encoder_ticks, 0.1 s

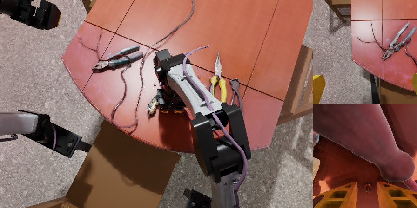R joints 45 128 96 -70 -4 22, 253 -38 14, -20 -10 -97, 38 -92 2, 22. L joints 12 76 97 -84 5 10, 272 356 308, 46 1 -89, 2 -100 0, 94. Camera 46 -74 791, 25 12 -96, 41 -91 0
2561,3509,3141,1252,2001,2302,22,2189,2918,3154,1097,2104,2162,94

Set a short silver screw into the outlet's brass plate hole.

2561,3513,3154,1250,2007,2306,21,2189,2918,3154,1097,2104,2162,94
